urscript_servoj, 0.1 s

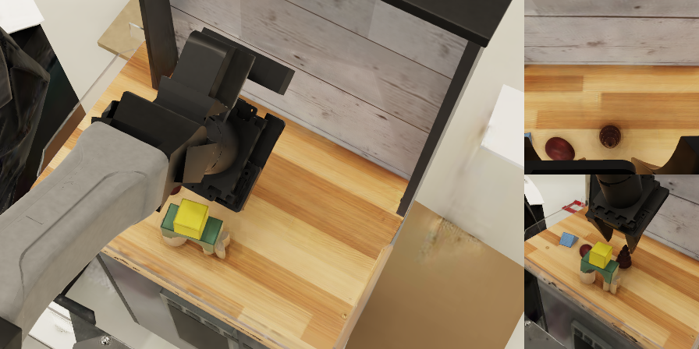R joints 3 92 64 -32 1 2, 355 14 71, 49 0 -87, 0 -100 0, 51. Camera 82 -197 841, 36 21 -91, 50 -87 0
servoj([0.0442, 1.6123, 1.1143, -0.5622, 0.0202, 0.0348])
rq_move(81)

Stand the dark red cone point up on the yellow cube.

servoj([0.0368, 1.6746, 1.1011, -0.4824, 0.0153, 0.0306])
rq_move(83)
